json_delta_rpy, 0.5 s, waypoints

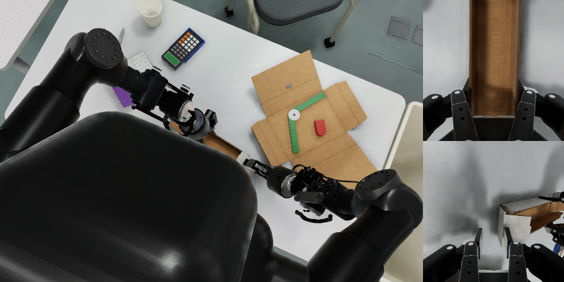R 226 -121 30, 12 64 -76, 3 76 64, 31. L 239 31 11, -4 -30 -95, -100 9 1, 55. Camera 89 -55 1047, 15 7 -99, 44 -90 0

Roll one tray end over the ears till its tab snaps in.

{"right": {"position": {"x": 2.3, "y": 33.5, "z": 9.1}, "rotation": {"roll": 0.6, "pitch": 2.0, "yaw": 0.0}, "grip": 0.29}, "left": {"rotation": {"roll": 0.0, "pitch": -0.1, "yaw": -0.1}, "grip": 0.55}}
